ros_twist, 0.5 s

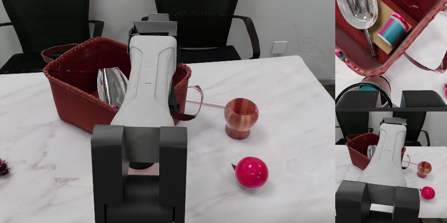R 117 239 189, 10 35 -93, 96 -29 -1, 3. Camera -64 -199 675, 31 67 -68, 91 -43 0

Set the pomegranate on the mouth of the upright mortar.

twist: {linear: {x: -0.001, y: -0.001, z: -0.001}, angular: {x: 0.00, y: 0.02, z: 0.00}}
gripper: {position: 0.022}
